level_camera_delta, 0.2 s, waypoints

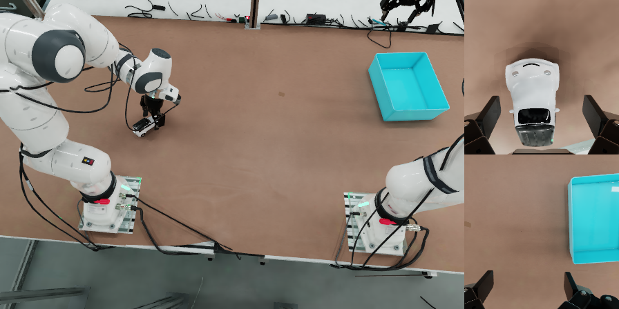R 557 664 798, -1 100 -5, 100 1 -8, 88. L -359 1054 629, -32 91 -28, 64 -1 -77, 88. Camera 1085, 0 91 41, 100 0 0

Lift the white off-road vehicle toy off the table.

L498505503501497502500
